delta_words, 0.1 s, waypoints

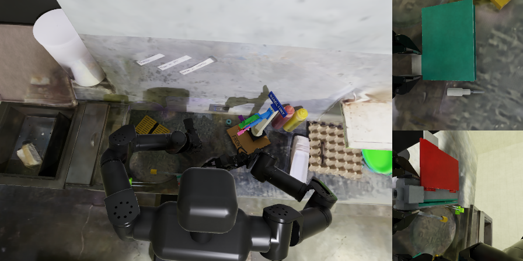R 56 1135 188, -87 42 -27, -26 7 96, 48. L 2 1247 337, 0 100 0, 97 0 24, 34. Camera 1284, 1 94 34, 100 -1 0

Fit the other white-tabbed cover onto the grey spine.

R right 0 tipaway 0 close 45 L left 4 up 47 away 7 ccw 1 close 34
